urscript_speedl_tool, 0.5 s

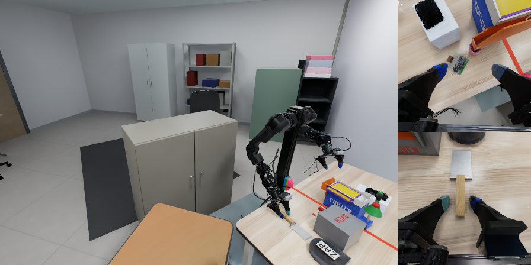R 479 830 783, 34 66 -67, -89 0 -46, 40. L 883 693 1050, 10 76 -64, -99 1 -14, 94. Camera 843, 0 39 92, 100 0 0

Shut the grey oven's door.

speedl(in_tool([0.007, -0.003, -0.005, 0.00, 0.00, 0.00]), a=5) # right
rq_move(136) # right
speedl(in_tool([0.000, 0.000, 0.000, 0.00, 0.00, 0.00]), a=5) # left
rq_move(0) # left
